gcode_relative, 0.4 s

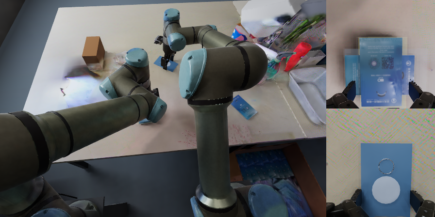R 769 -122 4, -1 0 -100, 81 -59 -1, 79. L 472 37 52, 0 0 -100, -6 100 0, 87. Camera 54 1 760, 47 -7 -88, -10 -99 2

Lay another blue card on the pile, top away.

T1 G91 G1 X0.3 Y-0.2 Z8.8 A0.0 B0.0 C0.0 S78.8
T2 G91 G1 X0.4 Y0.6 Z29.8 A0.0 B0.0 C0.0 S87.1
